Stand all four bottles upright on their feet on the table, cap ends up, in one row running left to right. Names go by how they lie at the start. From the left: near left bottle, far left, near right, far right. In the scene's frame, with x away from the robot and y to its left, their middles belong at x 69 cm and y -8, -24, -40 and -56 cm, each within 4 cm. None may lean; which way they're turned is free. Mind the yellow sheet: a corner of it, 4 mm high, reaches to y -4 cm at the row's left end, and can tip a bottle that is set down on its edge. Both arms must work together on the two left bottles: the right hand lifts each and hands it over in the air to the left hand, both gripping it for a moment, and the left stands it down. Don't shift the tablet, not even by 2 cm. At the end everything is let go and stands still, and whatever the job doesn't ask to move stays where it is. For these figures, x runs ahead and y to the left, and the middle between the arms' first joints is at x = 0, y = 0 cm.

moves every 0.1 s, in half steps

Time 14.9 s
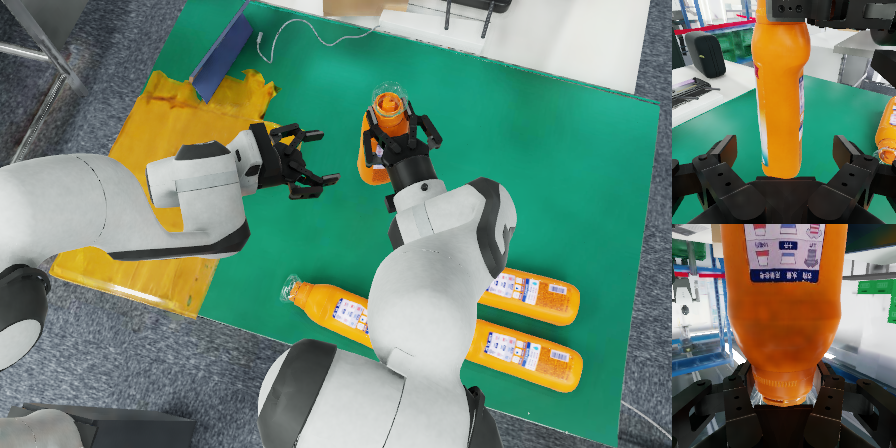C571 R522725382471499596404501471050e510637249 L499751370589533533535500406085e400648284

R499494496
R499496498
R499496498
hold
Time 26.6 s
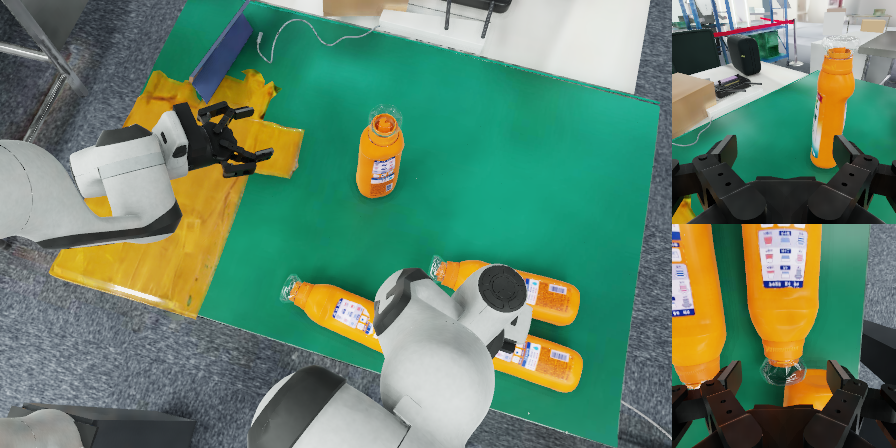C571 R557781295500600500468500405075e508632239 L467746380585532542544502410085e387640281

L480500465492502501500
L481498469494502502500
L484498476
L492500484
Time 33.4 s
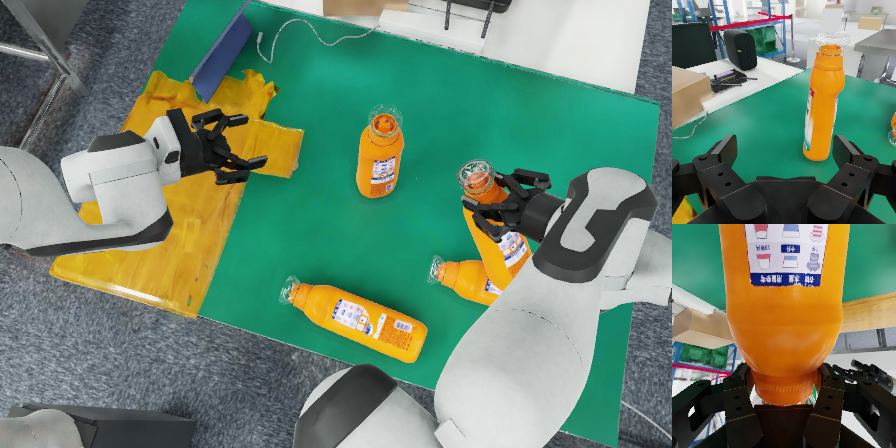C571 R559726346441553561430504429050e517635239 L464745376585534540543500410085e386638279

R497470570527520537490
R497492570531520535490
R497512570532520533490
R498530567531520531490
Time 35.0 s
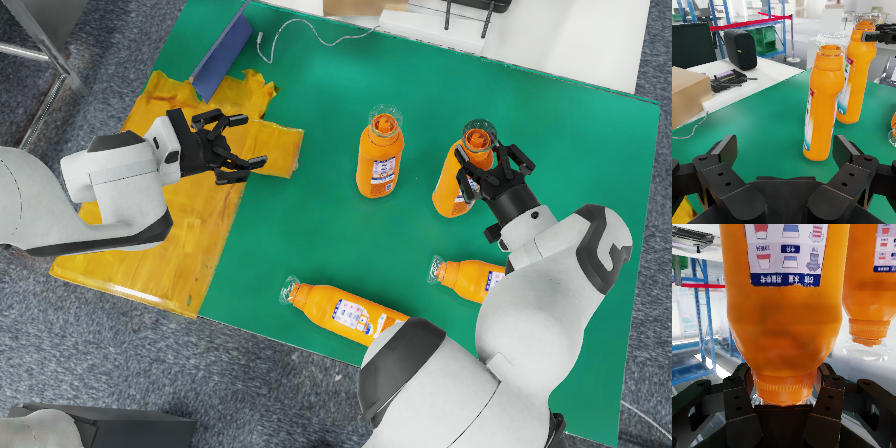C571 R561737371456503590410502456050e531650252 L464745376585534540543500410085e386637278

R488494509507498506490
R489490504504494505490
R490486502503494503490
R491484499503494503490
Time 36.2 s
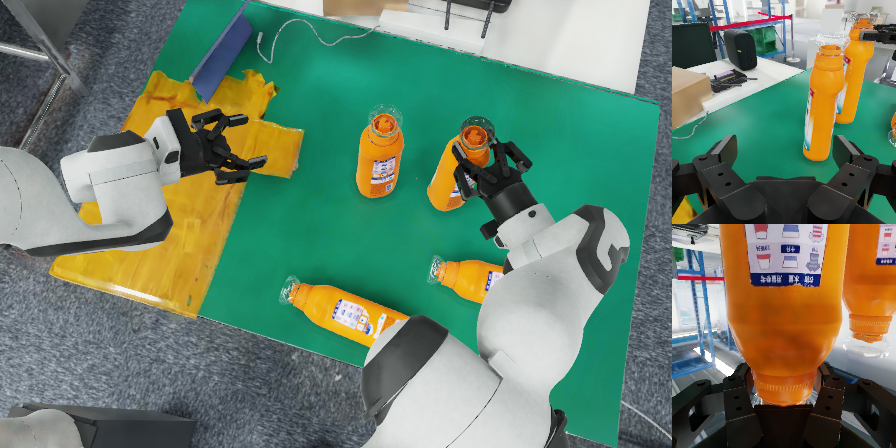C571 R560736372454499589411501454050e532652253 L464745376585534540543500410085e386637278

hold
hold
hold
hold
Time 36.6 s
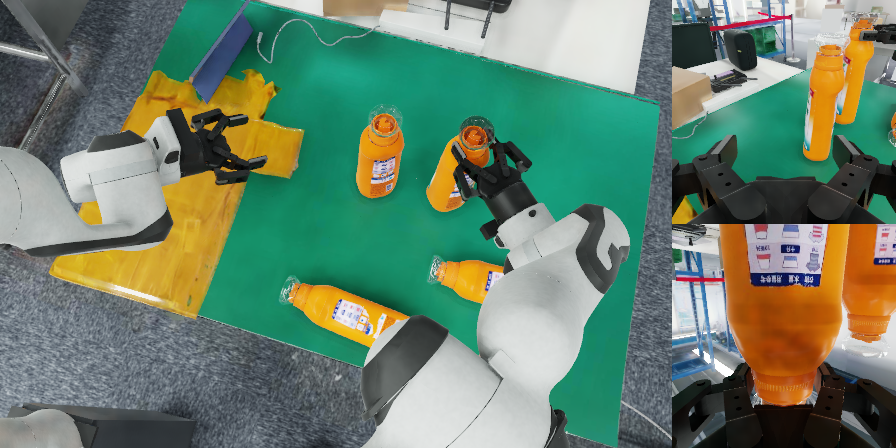C571 R560736372454500589411500454050e532652253 L464745376585534540543500410085e386637278

R502514499
R500530500
R500540500
R501546502
R501542502500500496490
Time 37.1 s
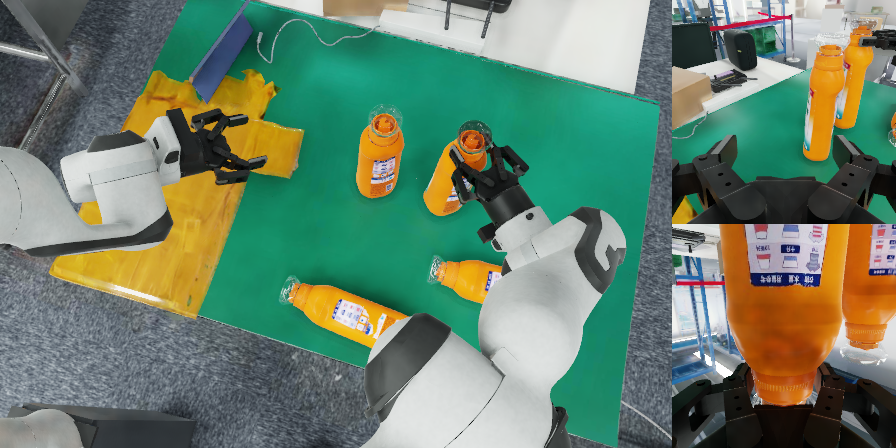C571 R559740372454500589411498454050e533653254 L464745376585534540543500410085e386637278

R503534503502500495490
R503522503503500492490
R503516503503500492490
R501510504503500492490
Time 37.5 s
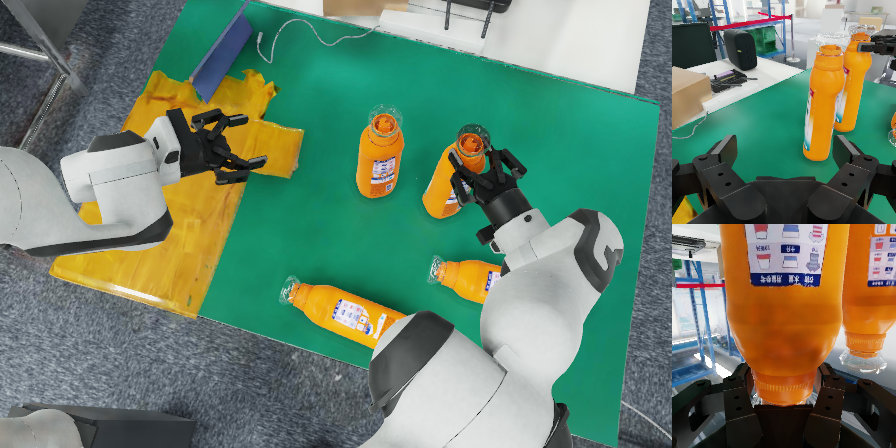C571 R559742372454501589411498454050e534655254 L464745376585534540543500410085e386637278

R501510502504502494490
R501510502504502494490
R501510502504502494490
R501508502502502495534
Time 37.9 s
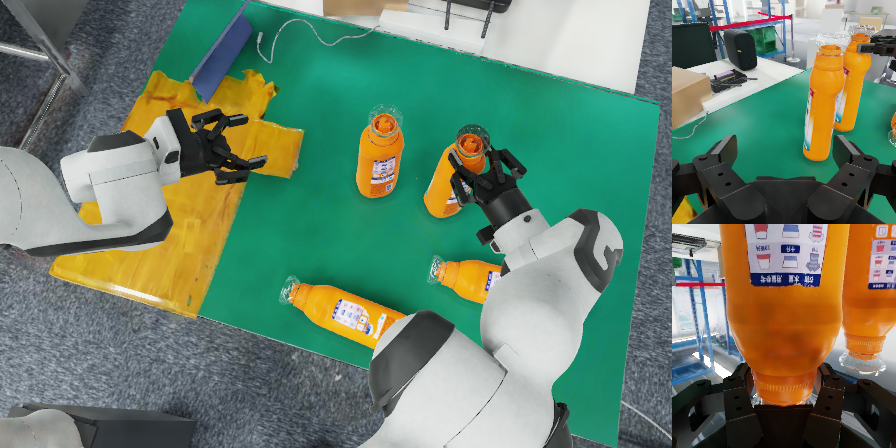C571 R559743372454501589411500454050e534655255 L464745376585534540543500410085e386637278

R503504501503502497534
R503502501501502497534
R504500500500502500526
R511498485500502500517
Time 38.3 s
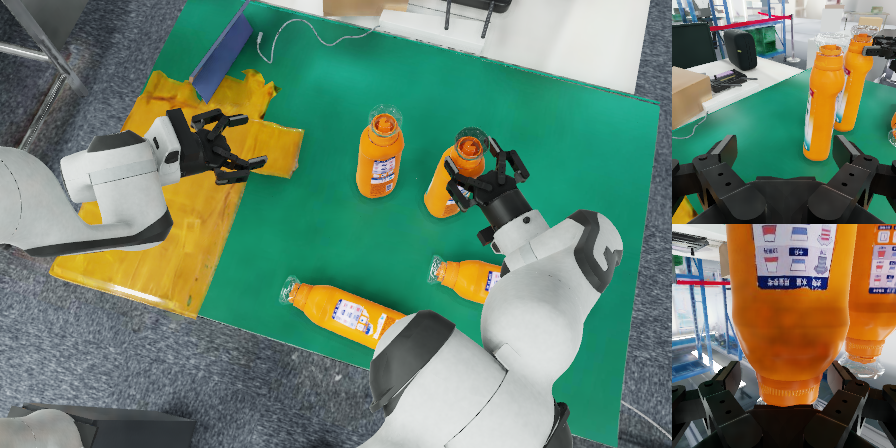C571 R560743372454501589411502454081e534655255 L464745376585534540543500410085e386637278

R517498472501502502507
R526498445498500501500
R529498420
R523498416496498500500
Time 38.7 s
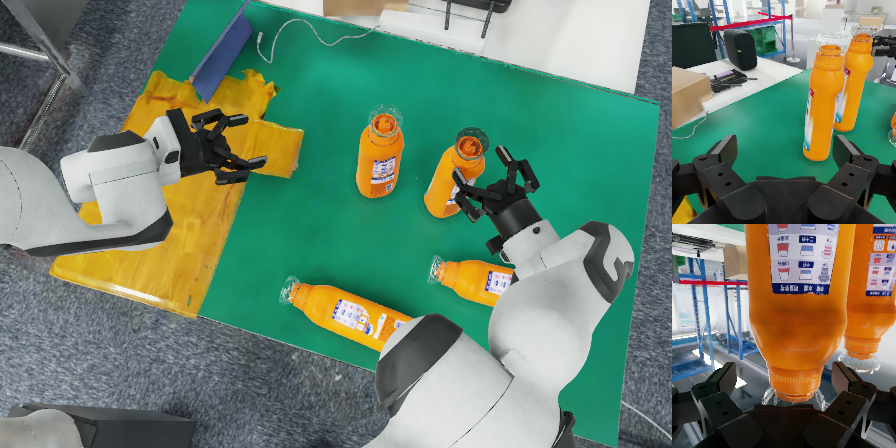C571 R564744366454501589411502454085e535655253 L464745376585534540543500410085e386637278

R494496408488492496500
R464492407479488491500
R456486431480488493500
R435482437474486489500
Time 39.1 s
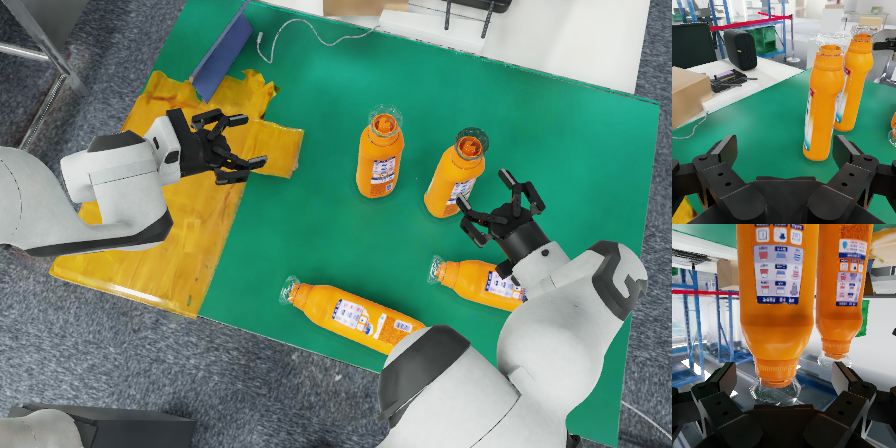C571 R564746355449507586414503449085e534651249 L464745376585534540543500410085e386637278

R422486438468484484500
R428494447469488486500
R420496443466488483500
R416500438463486482500
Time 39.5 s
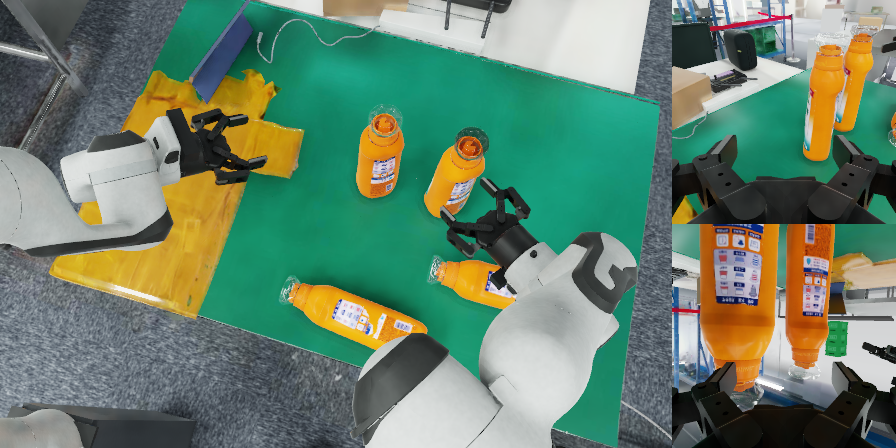C571 R554746349443522579419505441085e528644246 L464745376585534540543500410085e386637278

R426502443466490485500
R423502440465490481500
R420506437463488478500
R430506441467490481500
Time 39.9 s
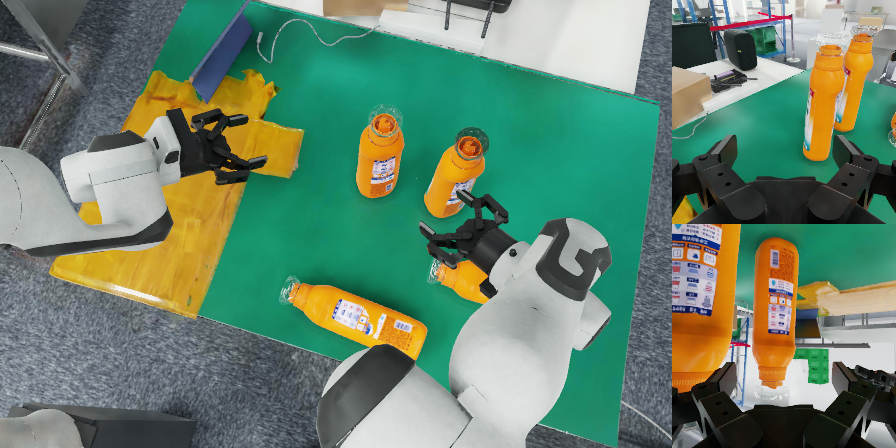C571 R544748343440538570425504434085e520638243 L464745376585534540543500410085e386637278

R425506439466490479500
R421510436465488475500
R433508443468492478500
R426512443469490476500
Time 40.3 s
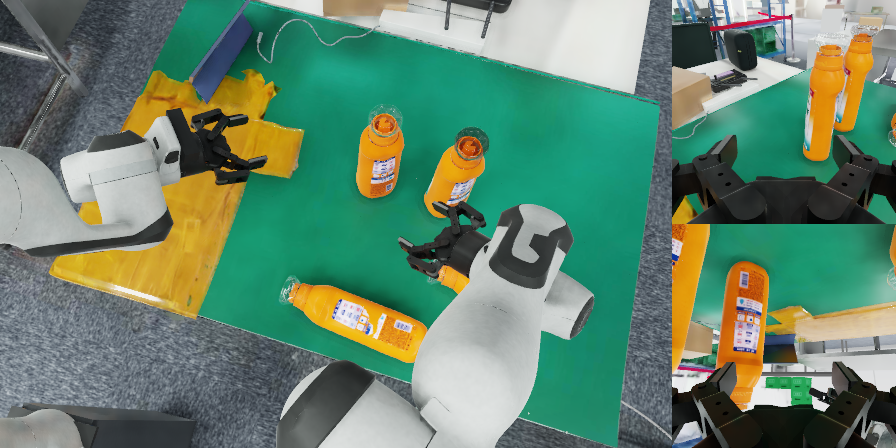C571 R535751337439553559432503427085e512633240 L464745376585534541543500410085e386637278

R421514441468490472500
R432514447472492477500
R425516445472492472495
R424520444471492469495
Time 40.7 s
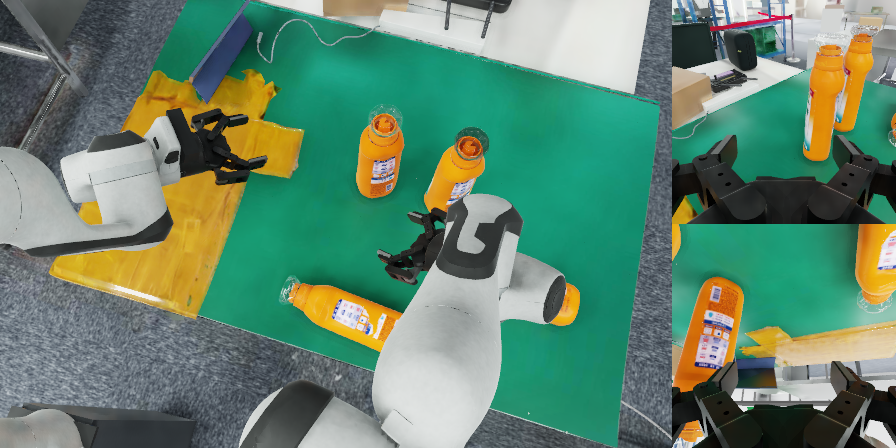C571 R525754332443567547438502421081e506630236 L464745376585534540543500410085e386637278

R437518449475494473500
R430520448474494472500
R430524446474492467500
R443522452478494470500
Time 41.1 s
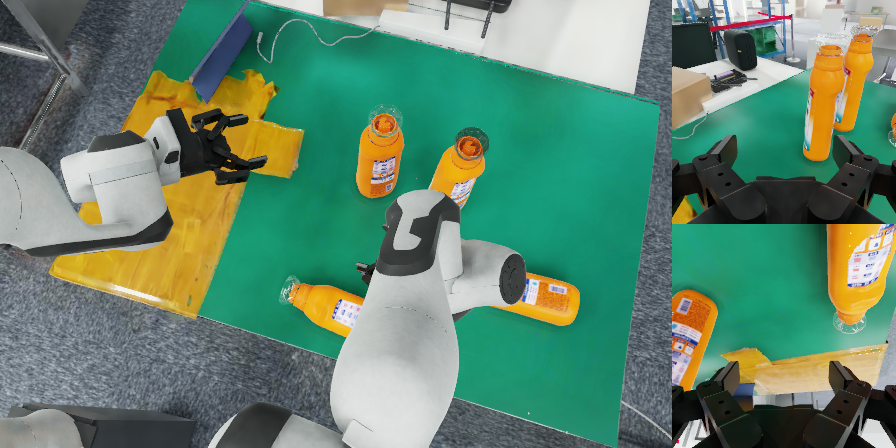C571 R515759327449579534445501416079e500628234 L464745376585534540543500410085e386637278

R436526452477494468500
R434530453477494464500
R449524458481496469500
R441530459481496467495
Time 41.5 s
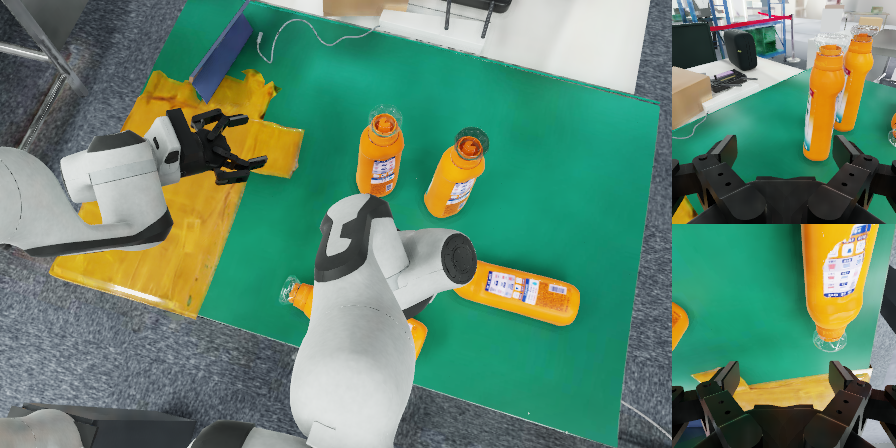C571 R505764323459589523451500413078e495627233 L464745376585534540543500410085e386637278

R440534457482496464495
R452528461483498468500
R445534463484498465500
R446538465484498465500
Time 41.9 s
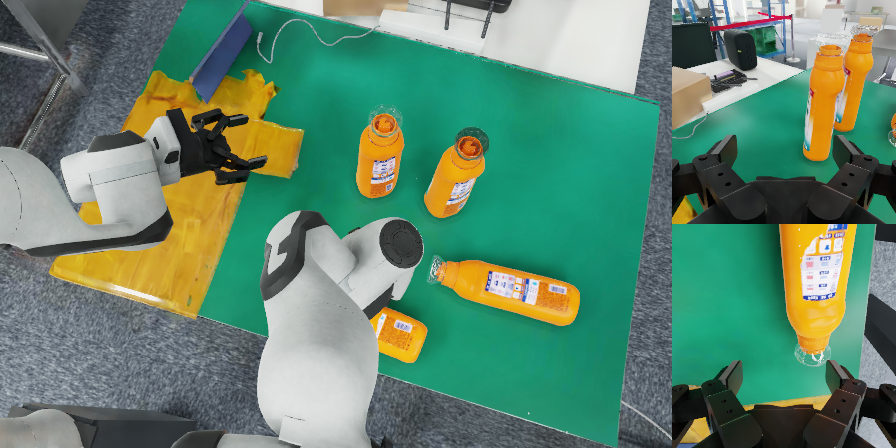C571 R497769319473595512457499410074e492627234 L464745376585534540543500410085e386637278

R454534471488498468500
R456538474490500469500
R462536480492502473500
R467534483493504477500
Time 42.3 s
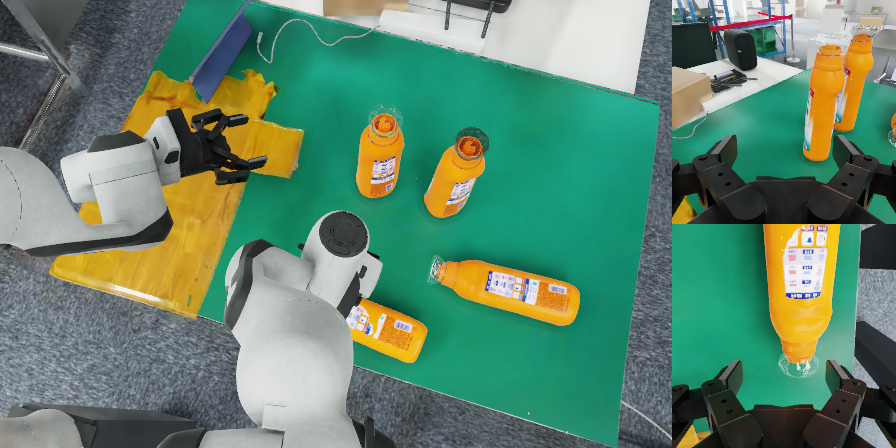C571 R490774316486599504461498408074e490628236 L464745376585534540543500410085e386637278

R471530486495504481500
R477524490498504484500
R484518491499506487500
R489514494500506489500
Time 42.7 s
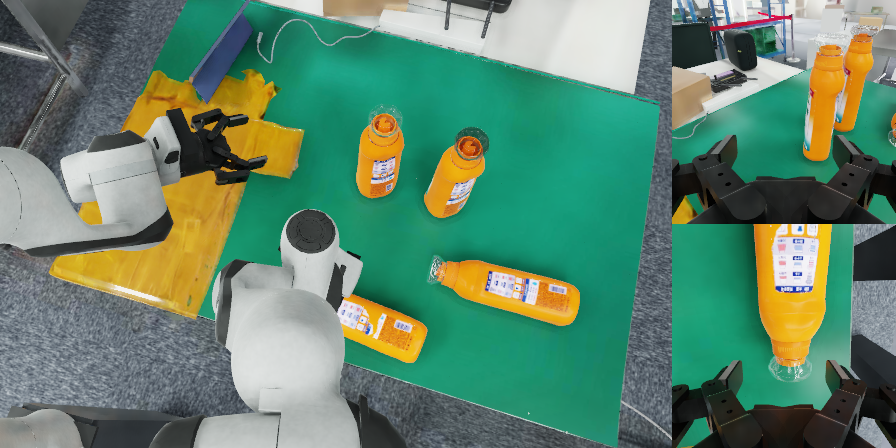C571 R486778314494600500463498407074e490629239 L464745376585534540543500410085e386637278

R490512495501506491500
R490512495501506491500
R486514497501506491500
R487512499501506491500
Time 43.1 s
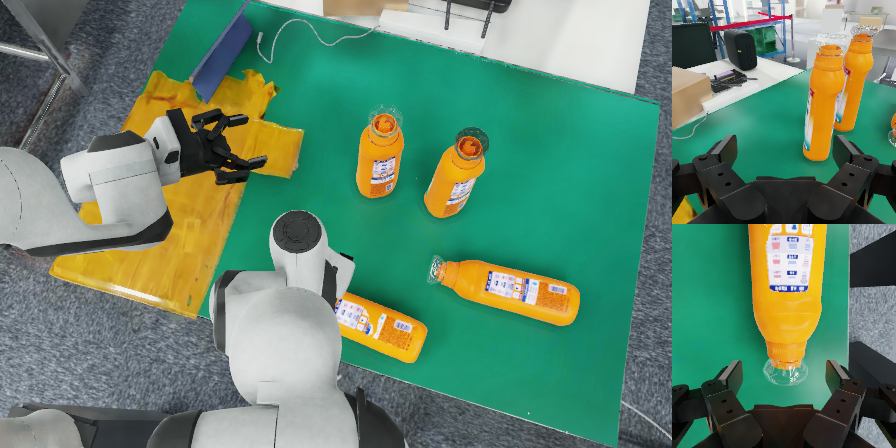C571 R484780313498600499463498407074e489630241 L464745376585534540543500410085e386637278

R490508502502506493500
R493504505503506497500
R498502505504506499500
R500500504504508499500
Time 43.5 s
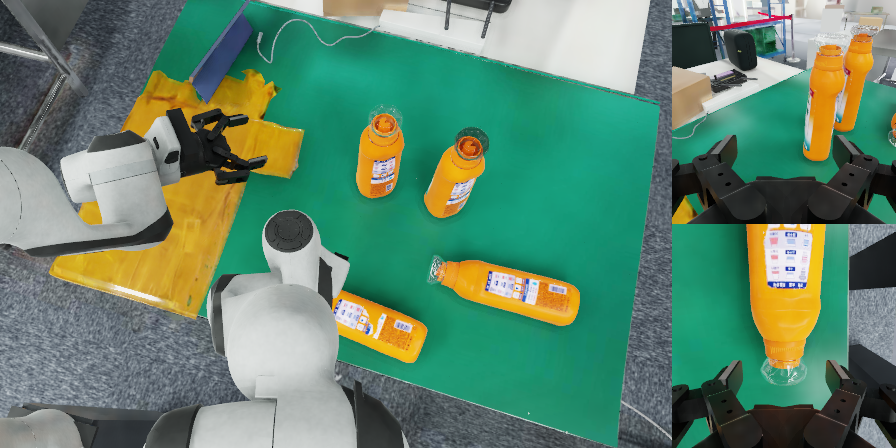C571 R483781313499600498463498407074e489630242 L464745376585534540543500410085e386637278

R499500503504508499500
R498500501504506499500
hold
hold
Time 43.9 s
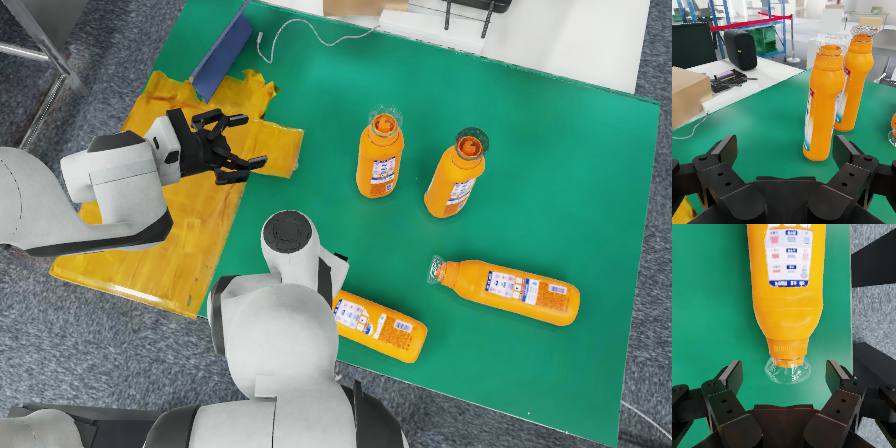C571 R483781314500600500461500408074e489630242 L464745376585534540543500410085e386637278

R500500496
R500500496
R500500496
hold
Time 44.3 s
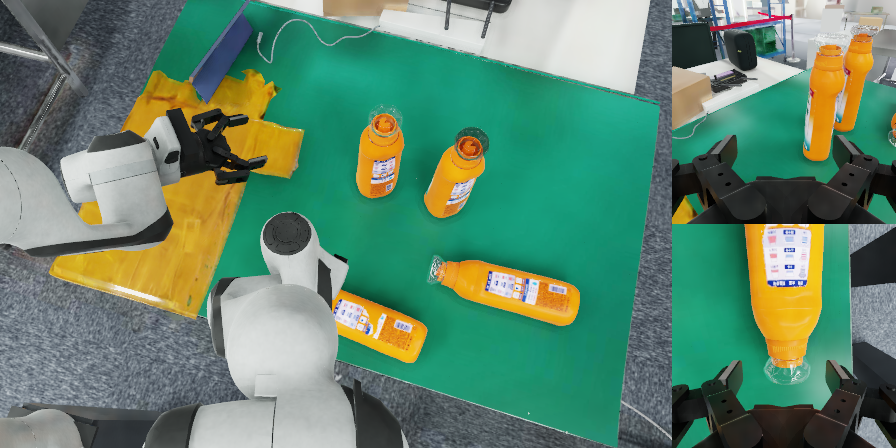C571 R483781314500600500460500408074e489630242 L464745376585534540543500410085e386637278

hold
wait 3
R500518500
R500538500500498500500
R500568500
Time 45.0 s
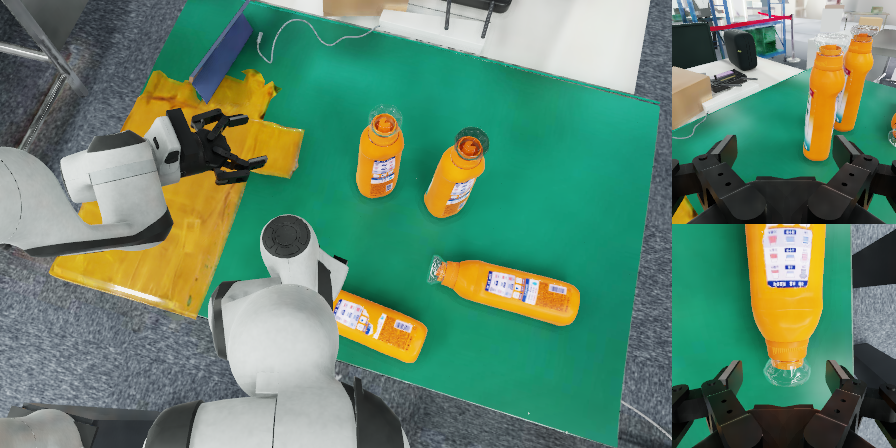C571 R483782313501600501461501408074e489631244 L464745376585534540543500410085e386637278

R498592501
R496588501
R497588503
R497584510
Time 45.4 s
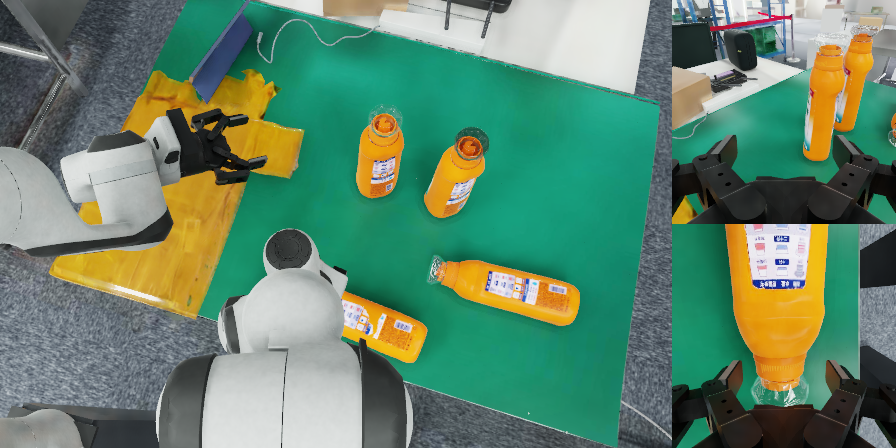C571 R483794311500600500461500408074e490636253 L464745376585534540543500410085e386637278

R499566515
R499554515
R499536515
R501522514
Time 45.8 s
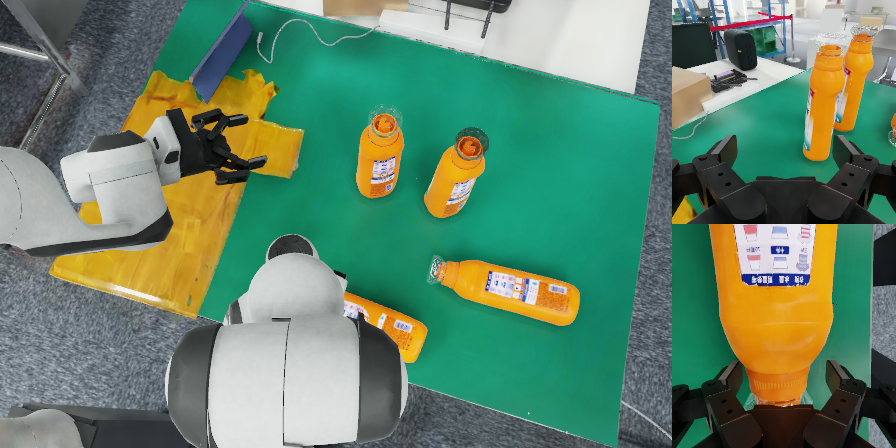C571 R483800311500600500461500408074e490640260 L464745376585534541543500410085e386637278

R501512514
R501508513
R501508513500498500460
R502508510500498500460
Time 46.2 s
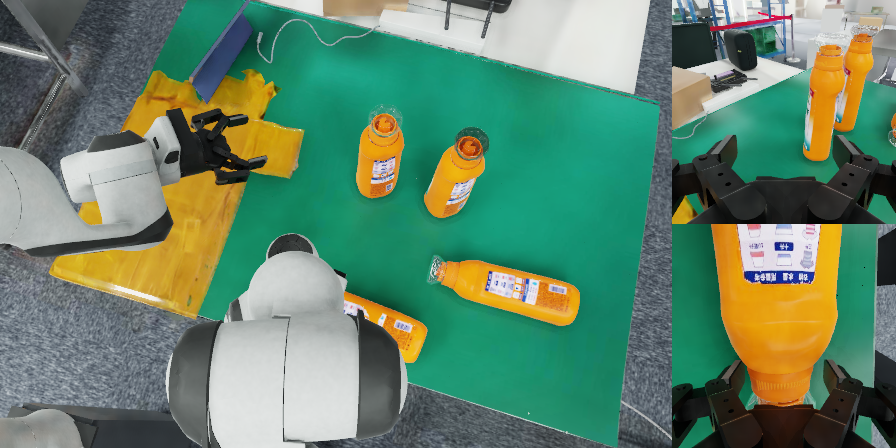C571 R483801312500600500462500408065e490641260 L464745376585534541543500410085e386637278

R501508508500500500460
R502508506500500500460
R501508504500500500460
R501508504500500500460
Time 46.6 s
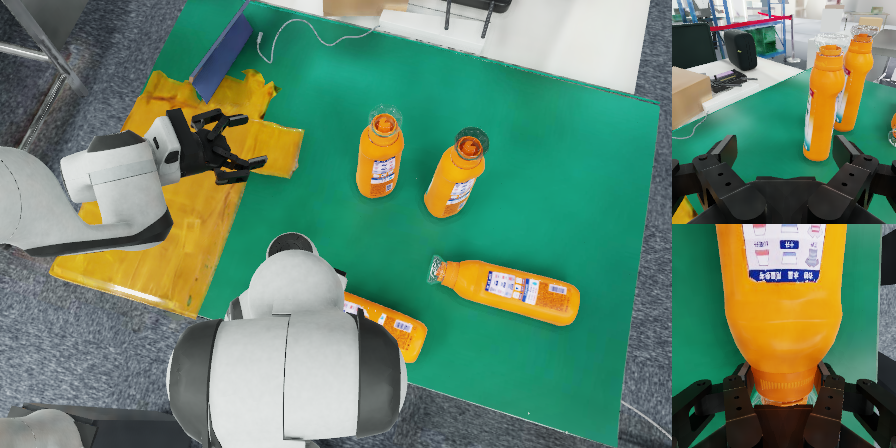C571 R483801313500600500462500408050e490641261 L464745376585534541543500410085e386637278

R501508504500500500460
R501508504500500500460
R501492502
R501476502
R502436510502500506490
R502396516504502509490
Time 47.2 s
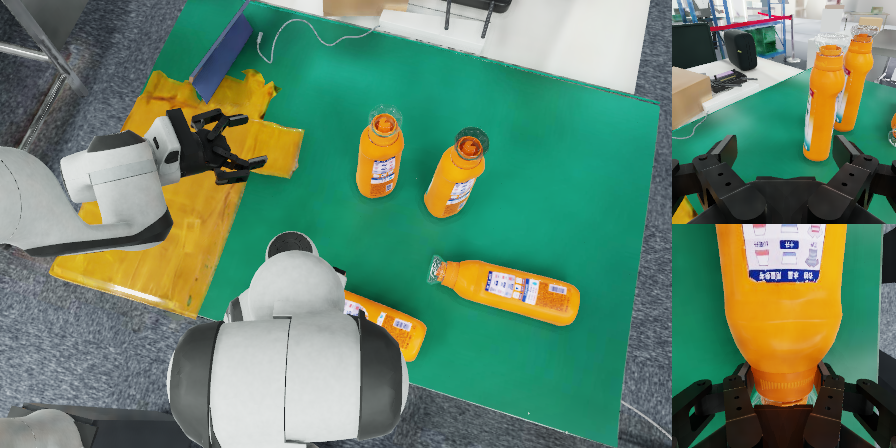C571 R482799314499600501461501408050e491640259 L464745376585534541543500410085e386637278

R505362535508504521490
R512340547512506530490
R515334556516508537490
R516340558520508540490
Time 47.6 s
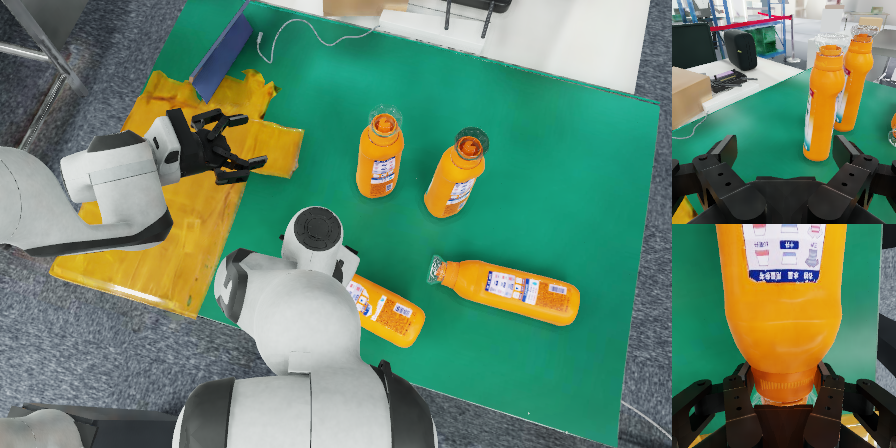C571 R482779324484598509454500411050e494632245 L464745376585534541543500410085e386637278

R509350561522508541490
R501358564523508543490
R495366569526510544490
R492368572528512545490
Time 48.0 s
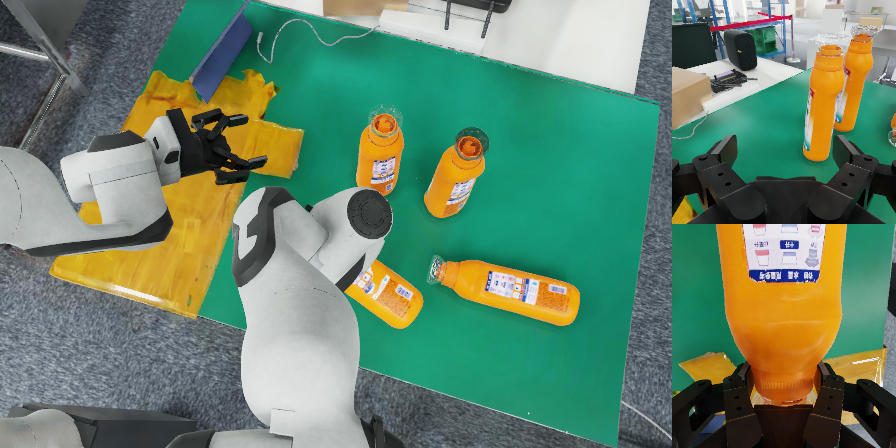C571 R484759335466591522446500416050e492628235 L464745376585534541543500410085e386637278

R490374575530514544490
R491378576532514543490
R492384578534516543490
R494390579536516542490
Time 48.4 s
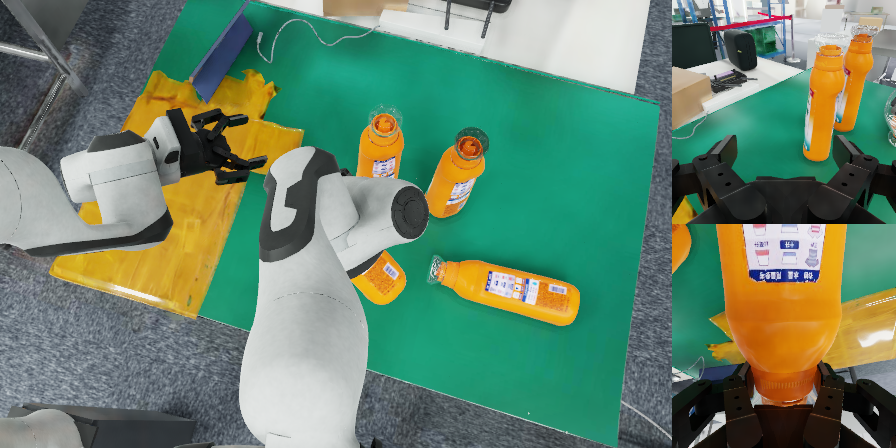C571 R484743347451578539437499422050e491627232 L464745376585534541543500410085e386637278

R494398579538518541490
R494404579539518539490
R494414579542518535490
R495422581542518535490
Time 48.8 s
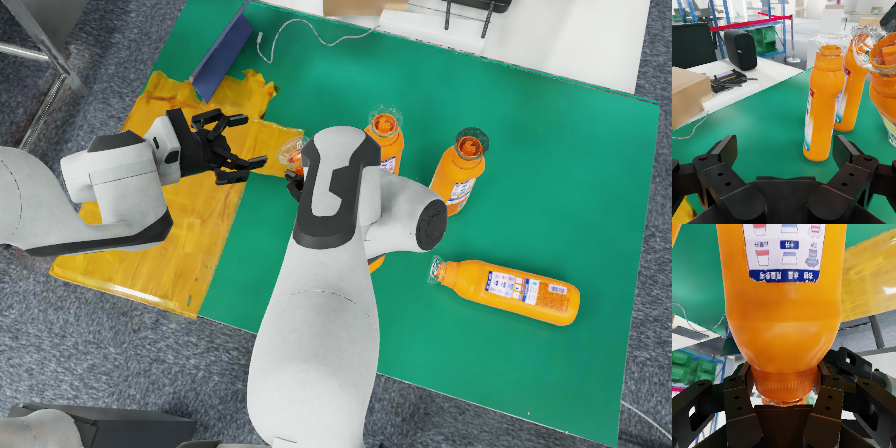C571 R485731359444561557428499430050e492627232 L464745376585534541543500410085e386637278

R496434583543518533490
R499442586545520532490
R502450587546522529490
R503456589546522529490
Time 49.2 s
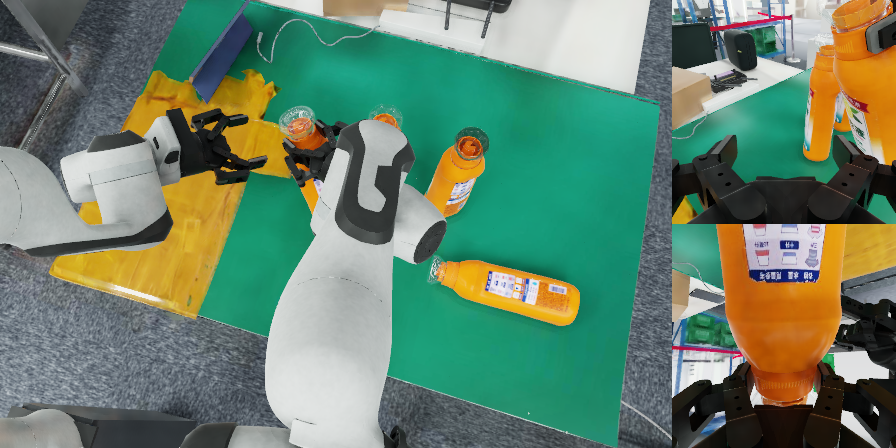C571 R485724369444541572420499439050e495628236 L464745376585534541543500410085e386637278

R504462588547522527490
R505468584544522524490
R506472571539518517490
R504476561533516513490
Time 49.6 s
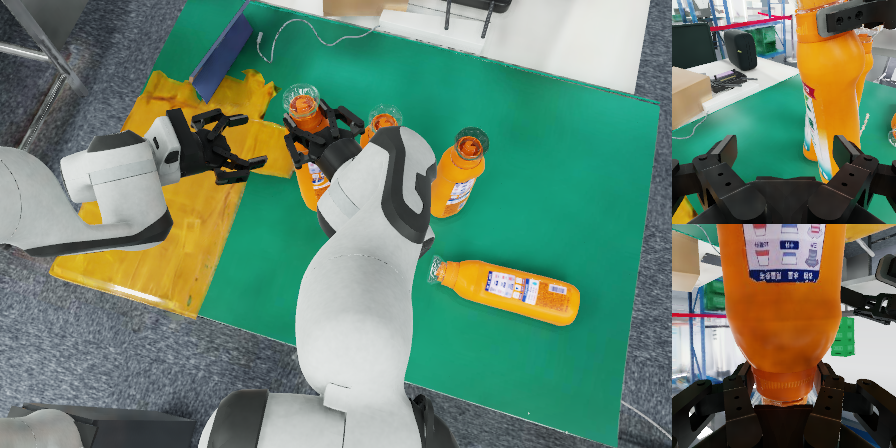C571 R485722379448521583415498447050e501631242 L464745376585534541543500410085e386637278

R504476554531514509490
R504476548529514508490
R501476542526514505490
R503476540523512504490
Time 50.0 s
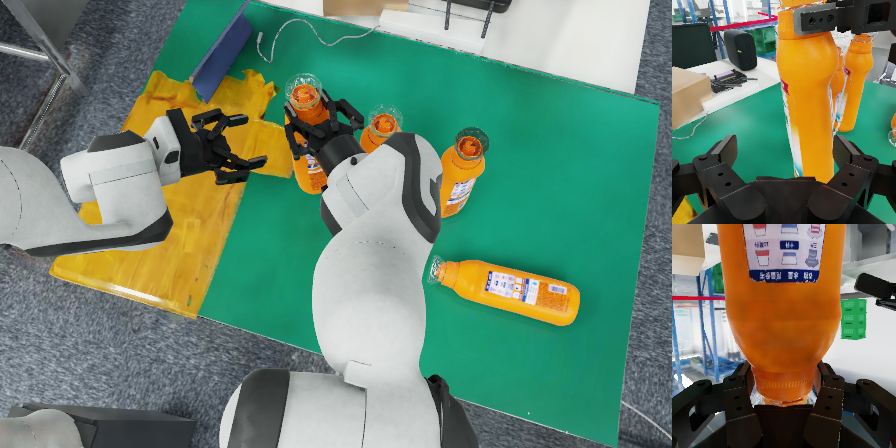C571 R485722384452512587412498452050e504634247 L464745376585534541543500410085e386637278

R502476532520510503490
R503476531520510503490
R505476530520512503490
R505476530520512503490
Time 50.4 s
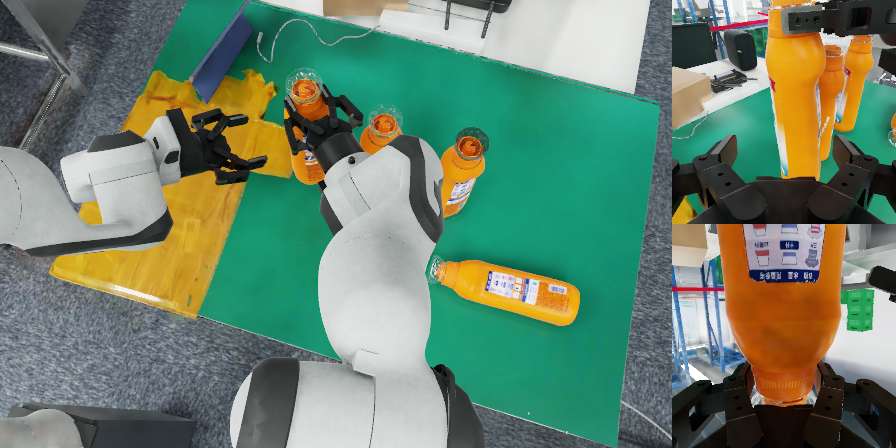C571 R486722387454506589411498454050e506636249 L464745376585534541543500410085e386637278

R504478526518510502490
R504478520514508499490
R504476516514506497490
R503474514512506498490
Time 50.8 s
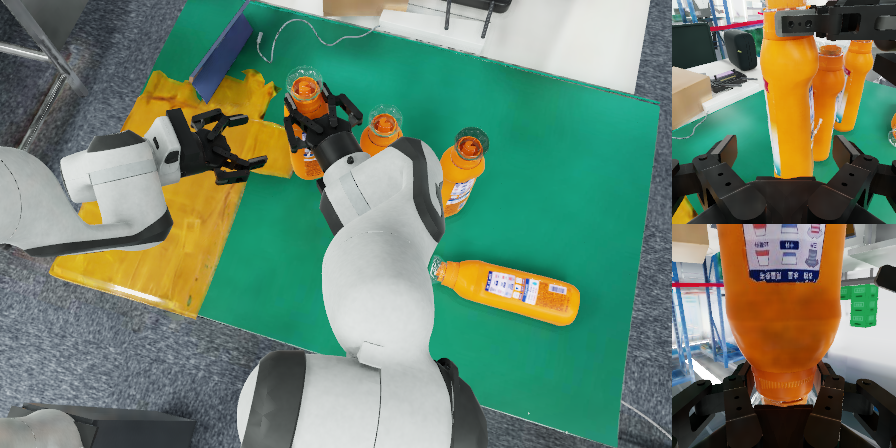C571 R486723388455504589411498455050e507637250 L464745376585534541543500410085e386637278

R503472514512506498490
R502472512512506498490
R502478510510504498490
R502486506506502498490
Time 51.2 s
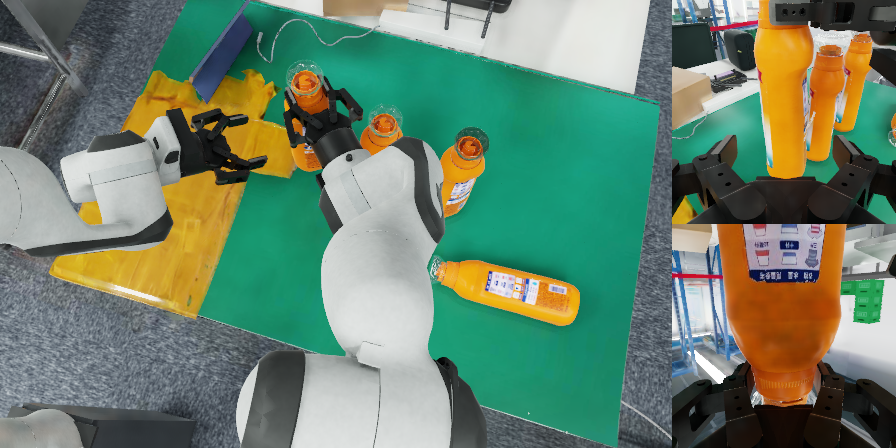C571 R486720390457501590410500457050e507637251 L464745376585534541543500410085e386637278

R501494502
hold
hold
hold
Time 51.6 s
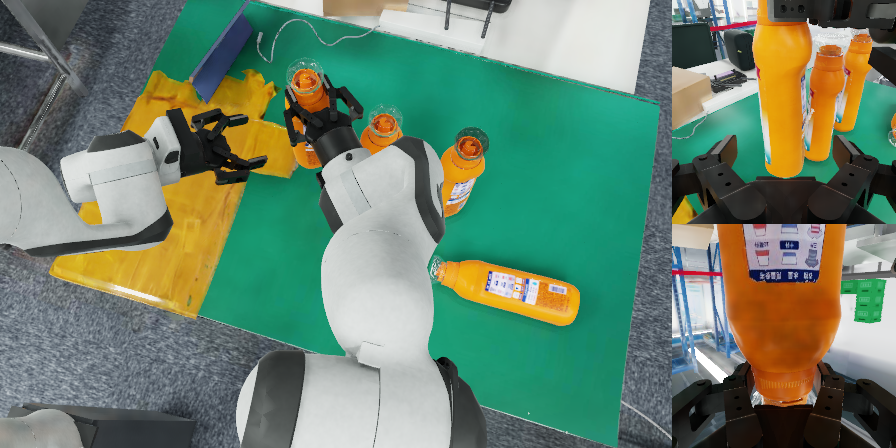C571 R486719390457500590410501457050e507637251 L464745376585534541543500410085e386638279

hold
L524512512499502498500
L549522526
L548524529
L563532540499500496500
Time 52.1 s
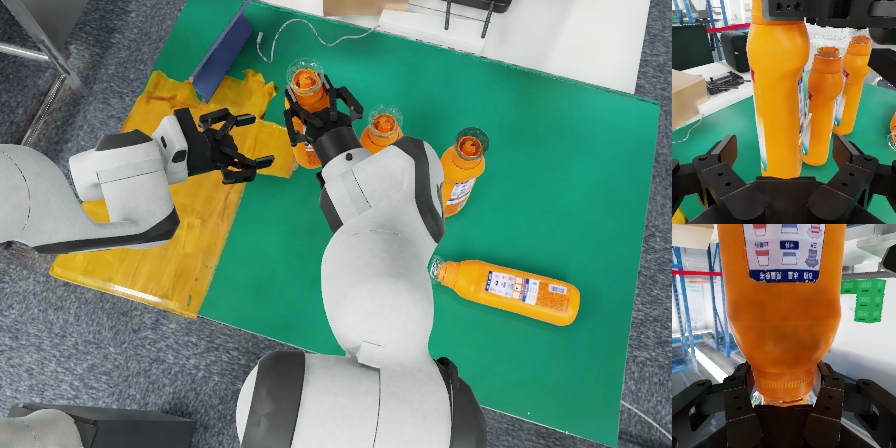C571 R486719390457500590410501457050e507637251 L468746377586533539542500409085e387640281

L575540548
L577540549
L585542553
L588544554
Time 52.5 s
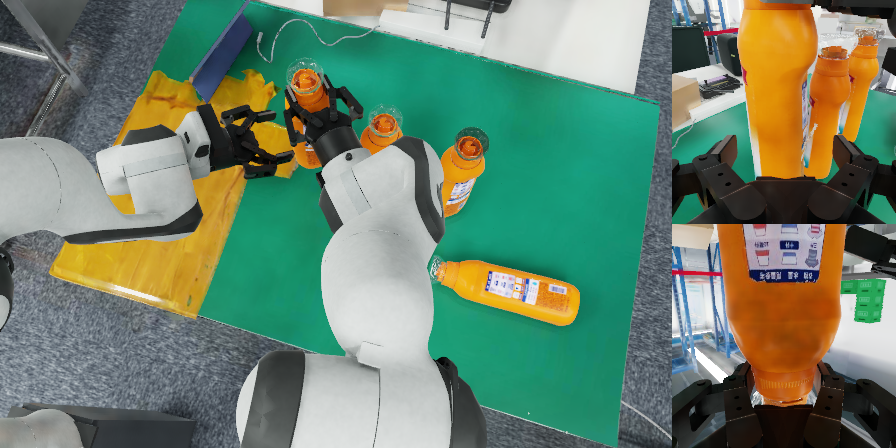C571 R486719390457500590410501457050e507637251 L478750381587530539541498409085e392645286

L578540551
L570538548
L555532541
L544526536500496504500
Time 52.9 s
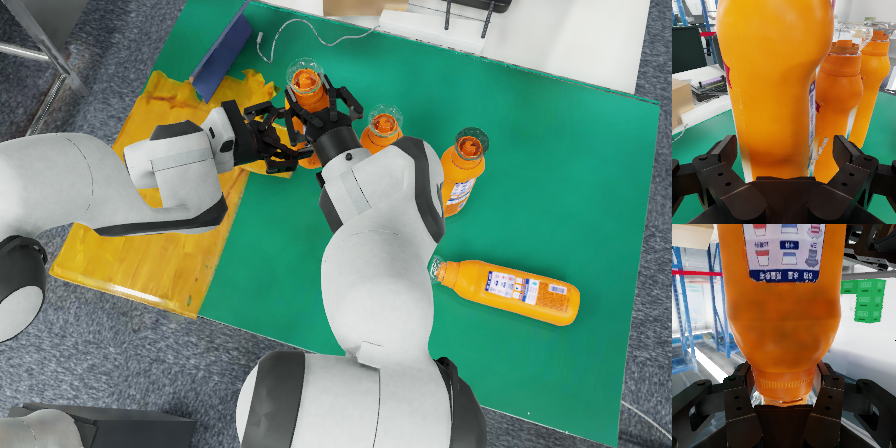C571 R486719390457500590410501457050e507637251 L487754386587530538541498409085e397651291

L531520531498496505500
L525518525498496505500
L519514521498496505500
L515512516498496505500
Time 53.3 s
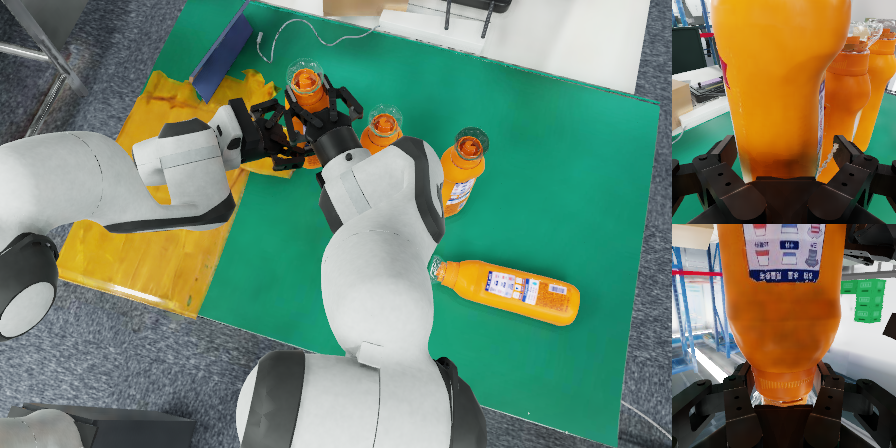C571 R486720390457500590410501457050e507637251 L489755387588529538541499409085e398654292

L511510513498496505500
L511508511498496505500
L509508512498496505500
L508508510498496505500
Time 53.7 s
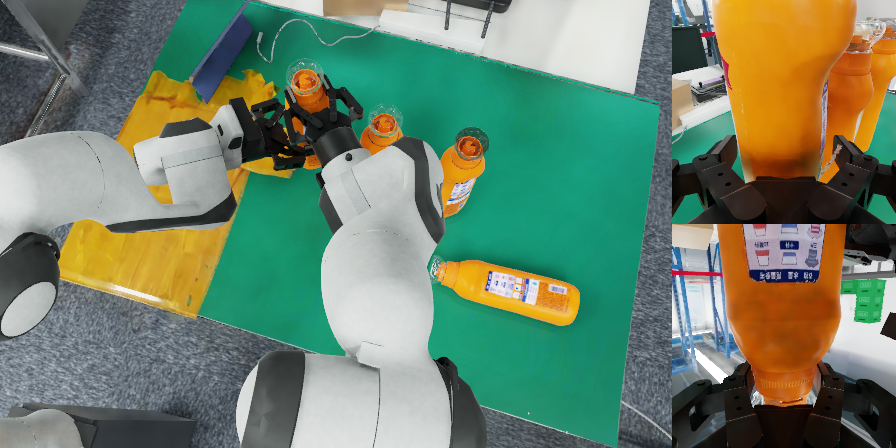C571 R486720390457500590410501457050e507637251 L489755388587530539541499409085e398654292

L507506508498498505500
L502504506
L500502504499500503460
L495502504498500501460
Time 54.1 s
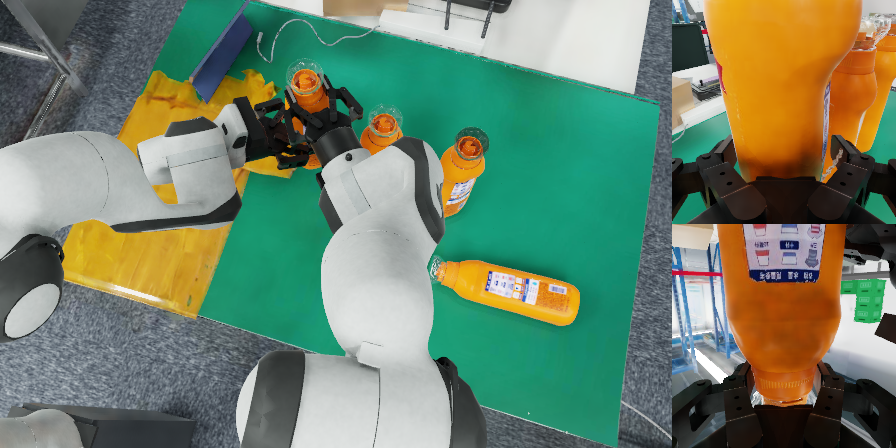C571 R486720390457500590410501457050e507637251 L490756388586531540542499409077e399655292

L494502502498500501460
L494502502498500501460
L494502502498500501460
L494502502498500501460
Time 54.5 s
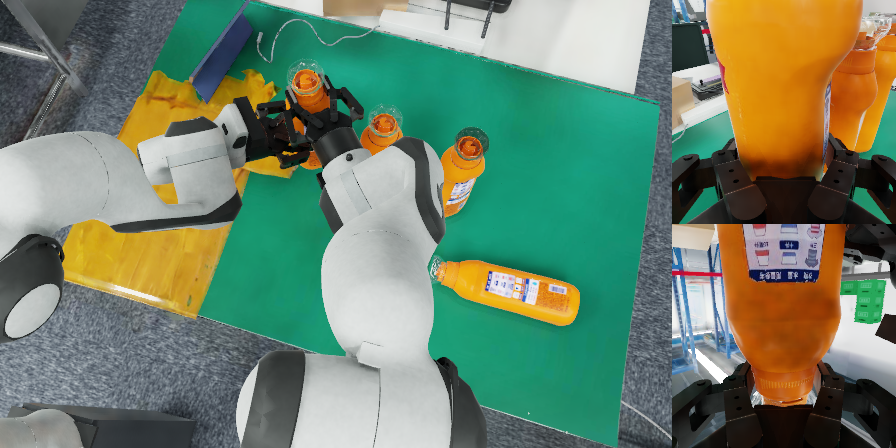C571 R486720390458500591409501458050e507637251 L490756388586531540542499409064e399655292

L494502502498500501460
L494502502
L494502502
L496502501
L496502501
L496502501
L496502501
L496502501
L496502501
R499498498501500502535 L496502501
R499498498501500502535 L496502501
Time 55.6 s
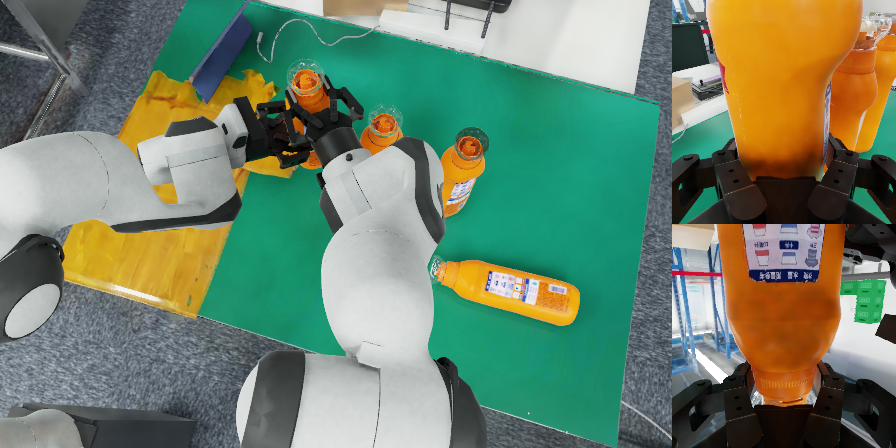C571 R486720390457500590410501457054e507637250 L490756389586532540542499409064e399655292

R499498496501500502535 L496502501
R503500497502500499527
R516504481502502499517 L501524497
R524508469500502500508 L504550494
